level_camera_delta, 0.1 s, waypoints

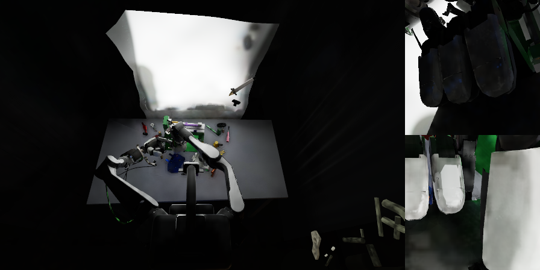R -137 1235 703, 16 57 80, 1 -81 58, 12, tips 40 93 66, 42 54 72, 26 76 4, 40 74 -8, 53 73 -26. L -187 1118 564, 71 -70 -7, 41 33 85, 89, tips 30 -133 73, 32 -18 78, 20 -73 12, 33 -72 -2, 47 -71 -16. Camera 1301, 2 86 51, 100 -2 0

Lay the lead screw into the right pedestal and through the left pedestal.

R506484477501499500513t500503501i500498501 L500500500500500500505t500502500i500498500
